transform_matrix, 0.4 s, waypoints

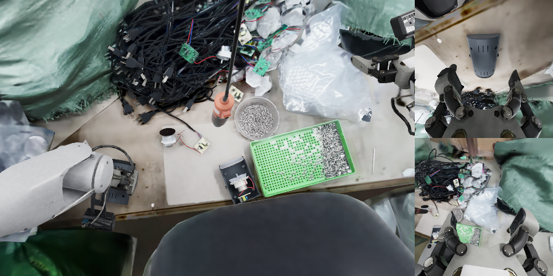R 454 -343 340, 79 22 -57, 28 -96 1, 121. L 299 252 60, 1 0 -100, 32 95 0, 103. Camera 194 26 1023, 18 -2 -98, -13 -99 0
right matrix: 0.548 0.280 0.789 0.454 0.172 -0.960 0.221 -0.343 0.819 0.015 -0.574 0.340; gripper: 0.121
left matrix: -0.948 0.317 0.005 0.299 0.317 0.948 0.002 0.252 -0.004 0.003 -1.000 0.060; gripper: 0.103

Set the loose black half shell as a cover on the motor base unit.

left matrix: -0.947 0.321 -0.003 0.295 0.321 0.947 -0.001 0.253 0.003 -0.002 -1.000 0.021
